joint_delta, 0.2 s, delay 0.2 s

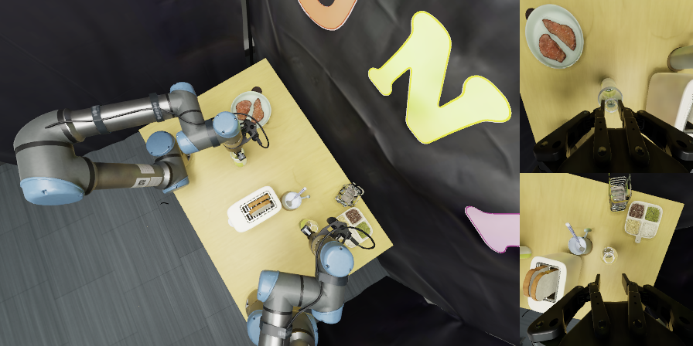R joints -39 -71 -116 -79 88 35, 339 -227 271, 6 3 -100, 26 -97 -1, 45. L joints -102 -64 -128 -77 90 -12, 263 230 209, 0 0 -100, 0 -100 0, 27. Camera 224 -31 1158, 8 13 -99, 86 -51 0

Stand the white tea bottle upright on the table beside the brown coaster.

R436622472378517435499 L501500500500500501499
